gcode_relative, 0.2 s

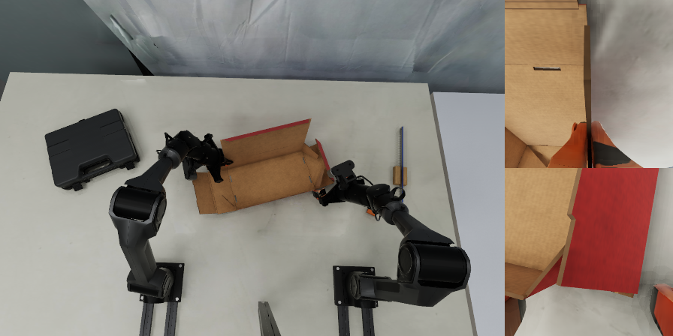R 293 -224 44, 32 37 -87, 45 -87 -20, 94. L 372 108 65, 11 -59 -80, 96 27 -7, 2. Camera 60 22 971, 31 0 -95, 2 -100 0

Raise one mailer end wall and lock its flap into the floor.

T1 G91 G1 X0.0 Y0.0 Z0.0 A0.1 B0.1 C-0.3 S94.6
T2 G91 G1 X0.0 Y0.0 Z0.0 A0.0 B0.0 C0.0 S0.0
